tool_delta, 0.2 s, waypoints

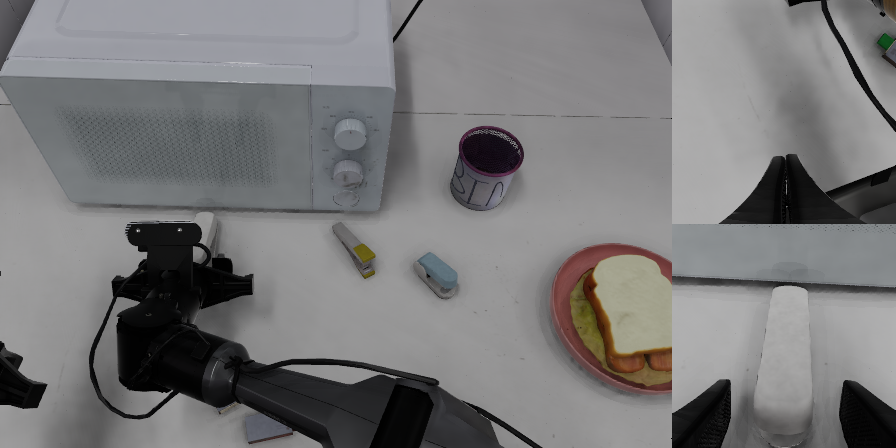R -168 664 384, -2 64 77, 100 0 2, 59. L -298 532 197, 11 94 32, 94 0 -33, 0. Camera 708, 2 83 56, 100 -2 0

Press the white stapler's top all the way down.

R539502479515481486501 L501500499500500500500
